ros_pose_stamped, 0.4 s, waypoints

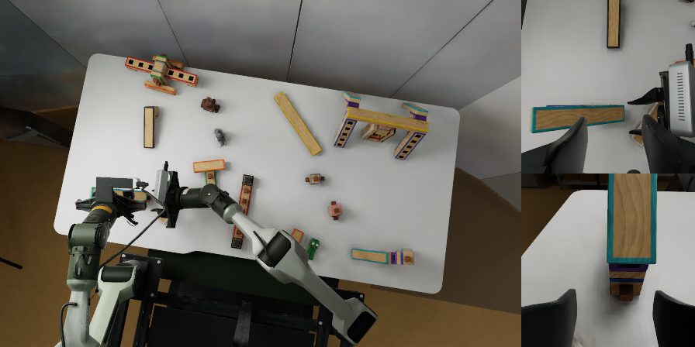R 210 299 54, -17 84 -52, 98 17 -4, 54. L 216 340 228, 45 10 -89, 17 -99 -3, 46. Camera 210 -23 1295, 11 2 -99, 18 -98 0
right_pose: {position: {x: 0.2101, y: 0.2987, z: 0.0545}, orientation: {x: -0.570, y: -0.660, z: -0.301, w: 0.386}}
right_gripper: {position: 0.0541}
left_pose: {position: {x: 0.2161, y: 0.3396, z: 0.2276}, orientation: {x: -0.968, y: -0.077, z: -0.235, w: 0.034}}
left_gripper: {position: 0.0457}

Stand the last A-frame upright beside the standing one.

right_pose: {position: {x: 0.2187, y: 0.3120, z: 0.0589}, orientation: {x: -0.571, y: -0.655, z: -0.319, w: 0.379}}
right_gripper: {position: 0.0548}
left_pose: {position: {x: 0.2158, y: 0.3400, z: 0.2271}, orientation: {x: -0.970, y: -0.072, z: -0.231, w: 0.030}}
left_gripper: {position: 0.0458}
